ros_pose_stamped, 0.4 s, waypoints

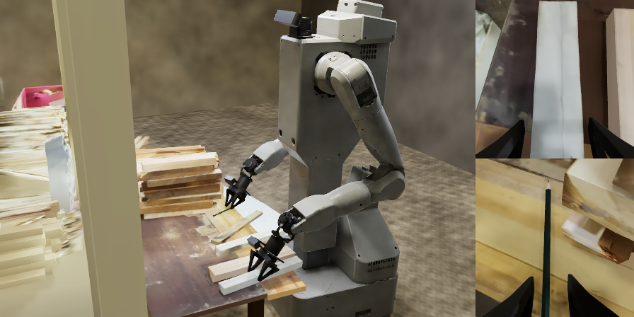R 314 -204 17, 65 34 -69, 46 -89 0, 29. L 407 357 26, 65 14 -75, 22 -98 0, 56. Camera 946 1710 979, -31 -89 -34, -94 33 0
right_pose: {position: {x: 0.3136, y: -0.2044, z: 0.0166}, orientation: {x: -0.892, y: -0.218, z: -0.385, w: 0.095}}
right_gripper: {position: 0.0288}
left_pose: {position: {x: 0.4068, y: 0.3574, z: 0.0256}, orientation: {x: -0.928, y: -0.104, z: -0.355, w: 0.038}}
left_gripper: {position: 0.0563}

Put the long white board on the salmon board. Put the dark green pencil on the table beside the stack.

right_pose: {position: {x: 0.3134, y: -0.2027, z: 0.0158}, orientation: {x: -0.892, y: -0.216, z: -0.386, w: 0.093}}
right_gripper: {position: 0.0000}
left_pose: {position: {x: 0.4080, y: 0.3559, z: 0.0251}, orientation: {x: -0.929, y: -0.097, z: -0.355, w: 0.036}}
left_gripper: {position: 0.0000}
